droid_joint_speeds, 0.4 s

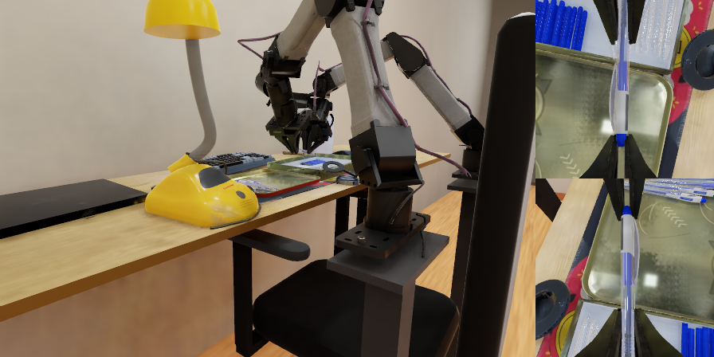R joints 22 131 103 -56 -46 -76, 380 -30 80, -20 70 -69, 98 21 -7, 8. L joints -26 113 85 -44 23 48, 363 58 92, 8 -47 -88, -98 -20 2, 4. Camera -182 794 198, 64 -74 -20, -76 -66 0

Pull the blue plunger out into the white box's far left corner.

[0.00, 0.00, 0.00, -0.01, 0.00, 0.00, 1.00, 0.00, 0.00, 0.03, -0.02, 0.00, 0.00, 1.00]
